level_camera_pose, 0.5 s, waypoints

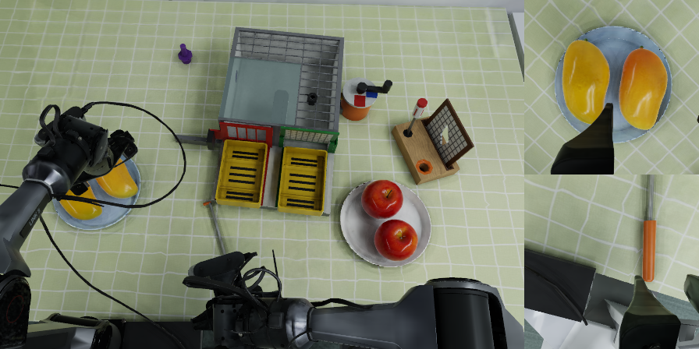R -45 771 70, -6 98 17, 95 0 30, 43. L -305 742 324, -21 95 23, 74 0 67, 84. Camera 850, 0 92 38, 100 0 0
R489693267494598517595500530043 L424686331479595523574500567084

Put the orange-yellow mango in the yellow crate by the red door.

R489693267494598517595500530042 L421702335480595524578500563078
